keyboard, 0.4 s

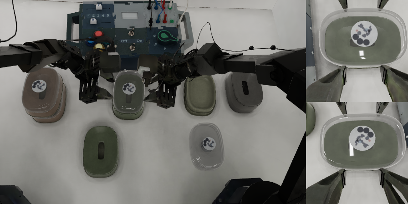R 44 711 340, -55 83 1, 3 1 100, 47. L -66 711 345, 56 83 -3, -3 -1 -100, 48. Camera 767, 8 92 40, 100 -8 0

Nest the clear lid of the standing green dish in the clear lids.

R> d82 r16 s50 k1 q1 x1 L> d78 r23 s56 q2
